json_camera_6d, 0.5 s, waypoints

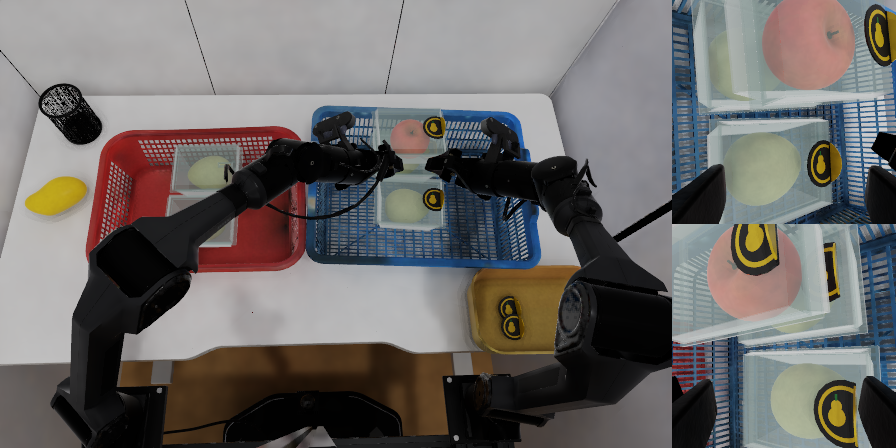R 201 -94 847, -51 -18 84, 79 27 54, 75. L 78 -98 840, 62 -3 78, 77 -16 -62, 71. Camera 902, 3 -39 -92
{"right": {"position": [0.201, -0.094, 0.847], "rotation": [0.331, -0.944, -0.006, 0.793, 0.275, 0.544], "gripper": 0.075}, "left": {"position": [0.078, -0.098, 0.840], "rotation": [-0.149, -0.986, 0.075, 0.767, -0.163, -0.620], "gripper": 0.071}}

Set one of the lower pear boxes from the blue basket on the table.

{"right": {"position": [0.206, -0.068, 0.863], "rotation": [0.318, -0.944, 0.092, 0.758, 0.311, 0.573], "gripper": 0.074}, "left": {"position": [0.086, -0.079, 0.866], "rotation": [-0.117, -0.984, 0.137, 0.795, -0.175, -0.581], "gripper": 0.071}}
